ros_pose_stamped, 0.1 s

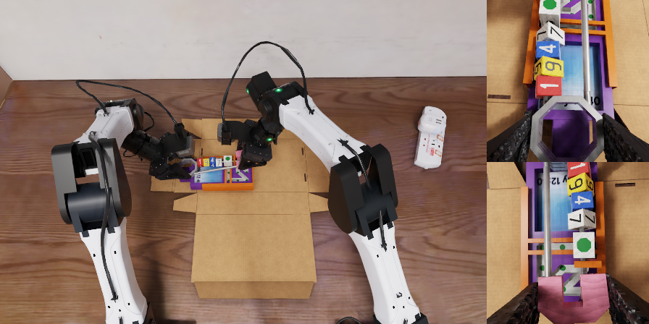R 423 50 76, -7 47 -88, 100 3 -7, 49. L 412 195 48, -5 -67 -74, -100 -2 9, 52. Camera -13 41 818, 50 1 -87, 0 -100 -1
right_pose: {position: {x: 0.4231, y: 0.0503, z: 0.0756}, orientation: {x: -0.681, y: -0.691, z: -0.146, w: 0.196}}
right_gripper: {position: 0.0490}
left_pose: {position: {x: 0.4121, y: 0.1952, z: 0.0476}, orientation: {x: 0.678, y: -0.640, z: 0.228, w: 0.279}}
left_gripper: {position: 0.0519}

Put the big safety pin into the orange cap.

right_pose: {position: {x: 0.4307, y: 0.0525, z: 0.0746}, orientation: {x: -0.647, y: -0.717, z: -0.148, w: 0.213}}
right_gripper: {position: 0.0069}
left_pose: {position: {x: 0.4122, y: 0.1949, z: 0.0479}, orientation: {x: 0.678, y: -0.640, z: 0.229, w: 0.279}}
left_gripper: {position: 0.0108}
